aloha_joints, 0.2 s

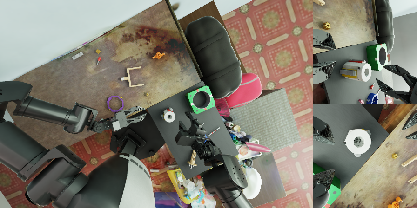R joints 61 -139 -53 -124 -54 30 23, 402 -38 112, 12 43 -90, 93 27 26, 55. L joints 23 96 -42 -148 46 -11 36, 278 143 90, 71 -51 -49, -59 -81 -1, 23. Camera 416 173 819, -8 -7 -99, 66 -75 0
[0.406, 1.668, -0.726, -2.580, 0.799, -0.200, 0.635, 0.25, 1.071, -2.419, -0.932, -2.157, -0.945, 0.517, 0.398, 0.59]

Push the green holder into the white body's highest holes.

[0.408, 1.708, -0.734, -2.585, 0.805, -0.243, 0.611, 0.25, 1.052, -2.352, -0.876, -2.188, -0.824, 0.451, 0.417, 0.58]
